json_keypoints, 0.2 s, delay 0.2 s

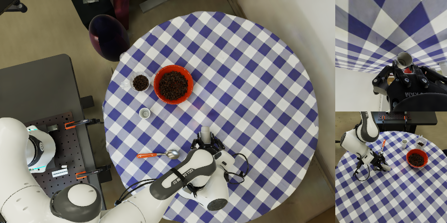R 657 -108 43, 15 63 -77, -97 24 1, 41. Camera 512 -52 1332, 1 6 -100, 97 -25 0
{"arm": {"points": [638.6, -182.6, 134.9, 686.2, -114.9, 42.9, 627.3, -100.2, 43.2]}}

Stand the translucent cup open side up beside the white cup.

{"arm": {"points": [624.0, -171.3, 146.3, 669.1, -112.0, 47.6, 611.7, -93.9, 50.6]}}
